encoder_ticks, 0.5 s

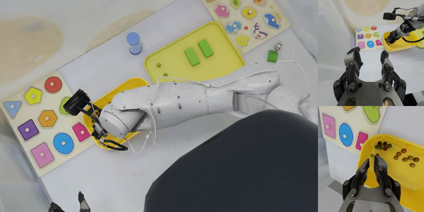R joints -34 -82 12 -79 -19 44 52, 390 111 45, 21 36 -91, 35 -90 -27, 13. L joints 113 -4 -37 -139 19 48 50, 245 260 185, 92 -17 -34, -18 -98 0, 54. Camera 191 24 1025, 16 -10 -98, -55 -84 0
1656,1119,2190,1150,1837,2544,2643,13,3331,2007,1629,468,2267,2590,2617,54

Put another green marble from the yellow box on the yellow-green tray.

1637,1109,2203,1168,1820,2530,2644,12,3331,2007,1629,468,2267,2590,2617,55
